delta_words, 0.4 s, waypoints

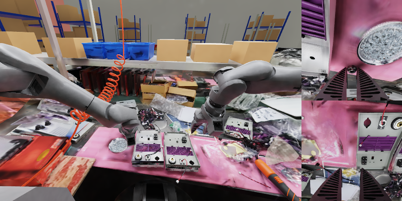R 250 431 492, 2 92 39, -100 0 5, 53. L -141 532 592, -18 78 60, -96 -1 -28, 27. Base. Camera 557, 0 46 89, 100 0 0

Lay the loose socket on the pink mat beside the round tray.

R right 1 down 1 near 1 tipaway 0 open 1 L open 19 B500500500
